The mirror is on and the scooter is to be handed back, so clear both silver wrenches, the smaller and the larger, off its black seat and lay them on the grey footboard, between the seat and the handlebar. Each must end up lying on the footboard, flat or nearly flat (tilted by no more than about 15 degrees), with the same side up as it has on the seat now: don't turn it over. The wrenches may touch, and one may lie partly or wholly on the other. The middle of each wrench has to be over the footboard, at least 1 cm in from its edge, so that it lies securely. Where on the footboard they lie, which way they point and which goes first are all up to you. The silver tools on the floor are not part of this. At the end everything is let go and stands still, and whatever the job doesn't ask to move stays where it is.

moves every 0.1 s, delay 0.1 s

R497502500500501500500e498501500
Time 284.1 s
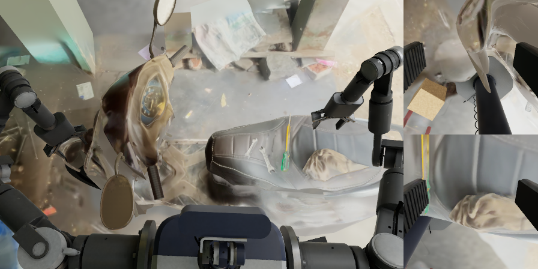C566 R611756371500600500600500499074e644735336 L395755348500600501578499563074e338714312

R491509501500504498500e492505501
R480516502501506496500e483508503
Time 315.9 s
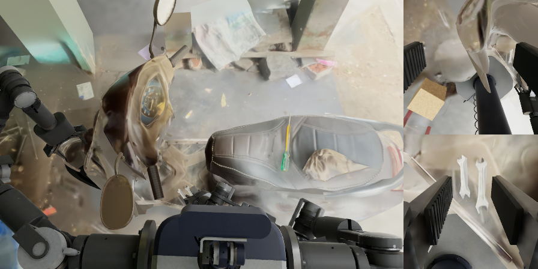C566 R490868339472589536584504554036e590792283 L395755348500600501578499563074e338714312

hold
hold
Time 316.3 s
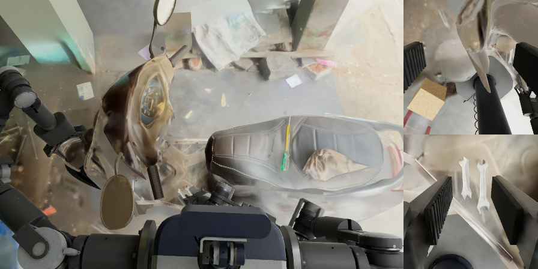C566 R489868339472589536584504554036e590792283 L395755348500600501578499563074e338714312

hold
hold
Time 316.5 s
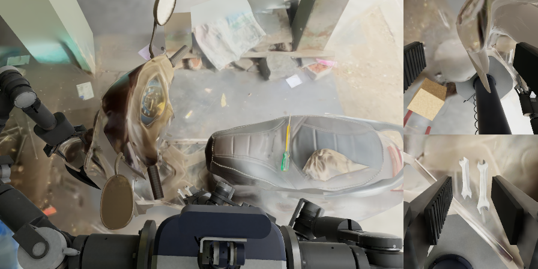C566 R489868339472589536584504554036e590792283 L395755348500600501578499563074e338714312

hold
hold
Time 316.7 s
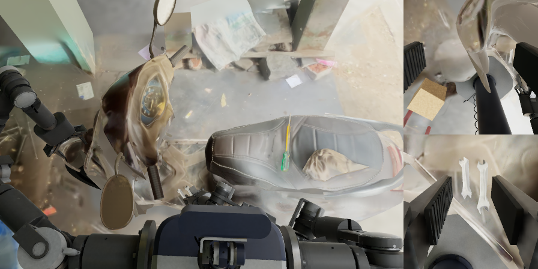C566 R489868339472589536584504554036e590792283 L395755348500600501578499563074e338714312

hold
hold
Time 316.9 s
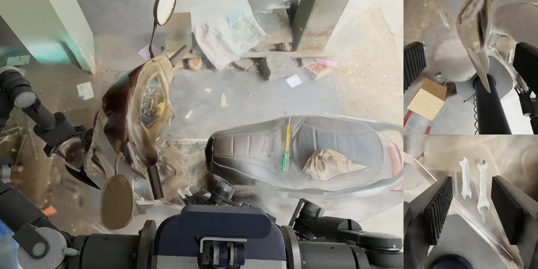C566 R489868339472589536584504554036e590792283 L395755348500600501578499563074e338714312

hold
hold
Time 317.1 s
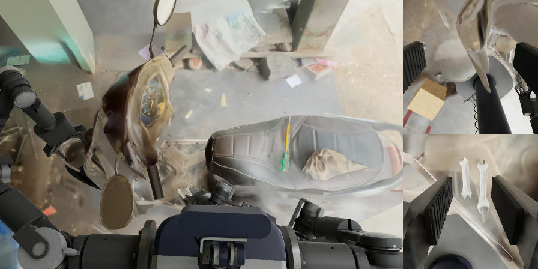C566 R489868339472589536584504554036e590792283 L395755348500600501578499563074e338714312

hold
hold
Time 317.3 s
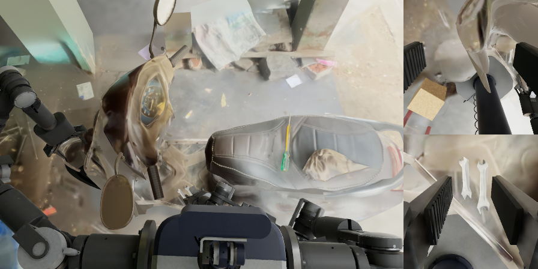C566 R489868339472589536584504554036e590792283 L395755348500600501578499563074e338714312

done
